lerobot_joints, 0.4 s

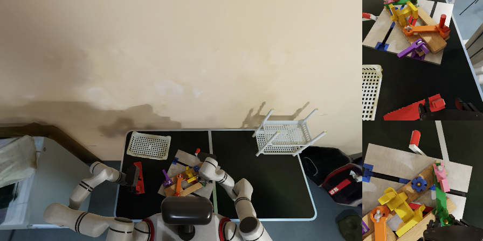R joints 51 118 -101 -102 -144 -127 249, 268 -112 131, 4 -3 -100, -17 -99 2, 24. L joints -15 -58 107 105 85 78 251, 242 266 151, 1 -33 -94, -99 12 -5, 59. Camera -12 21 1329, 50 0 -87, 0 -100 0
{"right_j1.pos": 50.9, "right_j2.pos": 118.2, "right_j3.pos": -101.3, "right_j4.pos": -102.2, "right_j5.pos": -143.8, "right_j6.pos": -127.5, "right_j7.pos": 248.8, "right_grip.pos": 38, "left_j1.pos": -14.9, "left_j2.pos": -57.6, "left_j3.pos": 106.8, "left_j4.pos": 105.2, "left_j5.pos": 85.3, "left_j6.pos": 77.6, "left_j7.pos": 250.8, "left_grip.pos": 94}

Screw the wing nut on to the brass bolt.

{"right_j1.pos": 51.7, "right_j2.pos": 116.0, "right_j3.pos": -102.8, "right_j4.pos": -102.4, "right_j5.pos": -140.3, "right_j6.pos": -126.4, "right_j7.pos": 278.0, "right_grip.pos": 0, "left_j1.pos": -14.9, "left_j2.pos": -57.6, "left_j3.pos": 106.8, "left_j4.pos": 105.2, "left_j5.pos": 85.3, "left_j6.pos": 77.6, "left_j7.pos": 250.8, "left_grip.pos": 93}
